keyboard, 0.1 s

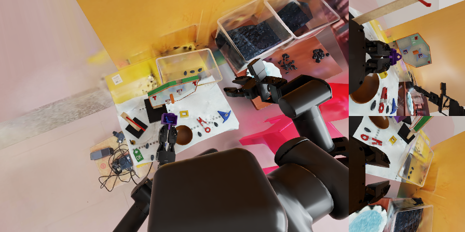R 275 740 364, -43 77 48, 74 0 67, 48. L -23 780 160, 10 -2 100, 95 30 -9, 9. Camera 900, 1 96 27, 100 -1 0

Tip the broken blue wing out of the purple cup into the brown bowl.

L> r1 s1 e3 j3 x9
